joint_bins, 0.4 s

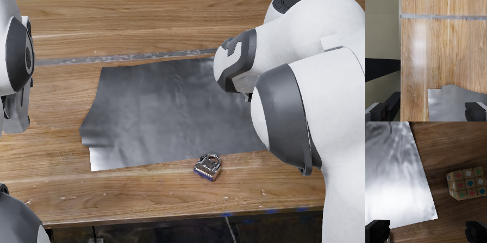R joints 41 14 -38 -137 17 148 46, 500 -240 136, 1 0 -100, -20 -98 0, 77. L joints 17 -21 -17 -146 -7 126 -39, 420 252 295, 1 0 -100, 100 0 1, 77. Camera -182 14 1080, 56 -5 -83, -9 -100 0

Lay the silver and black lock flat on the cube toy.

149 116 131 112 115 137 182 255 128 128 128 128 128 128 128 253
